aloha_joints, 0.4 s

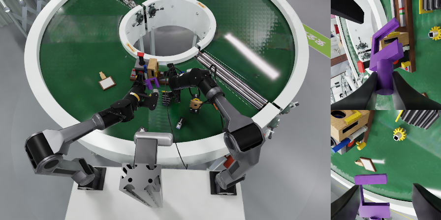R joints 27 98 -83 32 48 77, 363 -20 200, 33 59 -74, -80 -23 -55, 61. L joints -50 83 -60 61 38 18, 344 73 219, 84 -16 -52, -49 19 -85, 18. Camera -145 -39 921, 47 1 -88, 4 -100 1
[-0.864, 1.441, -1.048, 1.056, 0.660, 0.321, 0.18, 0.476, 1.714, -1.448, 0.564, 0.843, 1.337, 0.61]

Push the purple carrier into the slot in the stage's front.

[-0.760, 1.293, -1.016, 0.807, 0.636, 0.301, 0.00, 0.476, 1.714, -1.448, 0.564, 0.843, 1.337, 0.62]
